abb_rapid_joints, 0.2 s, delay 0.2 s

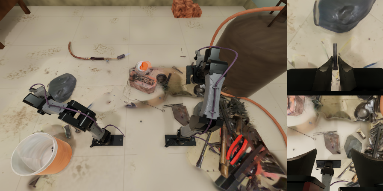R joints -11 85 111 -87 -6 -11, 276 -296 309, 50 0 -87, 2 -100 1, 87. L joints 68 92 67 -24 24 20, 206 607 135, 61 41 -68, 60 -80 5, 13. Camera -193 19 944, 51 -1 -86, 0 -100 2
T_ROB_R: MoveAbsJ [-11.3,84.8,110.9,-86.6,-5.6,-10.9], vmax, fine, tool0;
T_ROB_R: g_MoveTo 87.0;
T_ROB_L: MoveAbsJ [68.1,91.5,67.3,-23.8,24.5,20.4], vmax, fine, tool0;
T_ROB_L: g_MoveTo 12.8;

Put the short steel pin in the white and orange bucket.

T_ROB_L: MoveAbsJ [84.7,83.4,80.2,-37.3,23.7,19.9], vmax, fine, tool0;
T_ROB_L: g_MoveTo 0.0;
